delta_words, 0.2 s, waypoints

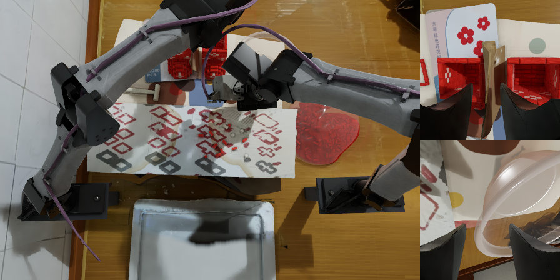R 150 658 270, -2 94 33, -6 -33 94, 52. L -40 600 398, -16 73 66, 97 24 -3, 33. Camera 724, 0 98 19, 100 0 0

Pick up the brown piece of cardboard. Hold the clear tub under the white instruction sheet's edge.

R right 11 down 10 near 5 tipnear 2 tipright 1 close 1 L left 2 down 4 near 4 tipnear 1
